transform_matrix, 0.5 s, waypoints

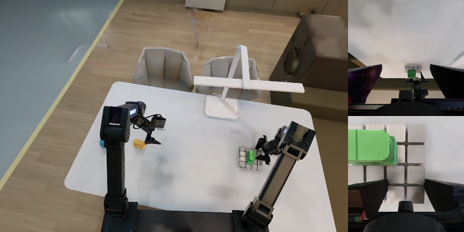R 381 -409 23, 3 35 -94, 99 -13 -1, 56. L 380 133 173, -12 -67 -73, 99 -16 -1, 83. Camera -121 33 1109, 56 4 -83, 6 -100 0
right matrix: 0.125 0.992 0.033 0.381 0.928 -0.129 0.349 -0.409 0.351 -0.013 -0.936 0.023; gripper: 0.056
left matrix: 0.109 0.987 -0.116 0.380 0.725 -0.158 -0.670 0.133 -0.680 -0.011 -0.733 0.173; gripper: 0.083

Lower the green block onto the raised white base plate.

right matrix: 0.125 0.991 0.037 0.383 0.926 -0.130 0.356 -0.409 0.358 -0.010 -0.934 0.022; gripper: 0.016
left matrix: 0.109 0.987 -0.115 0.381 0.726 -0.158 -0.670 0.133 -0.679 -0.011 -0.734 0.173; gripper: 0.084
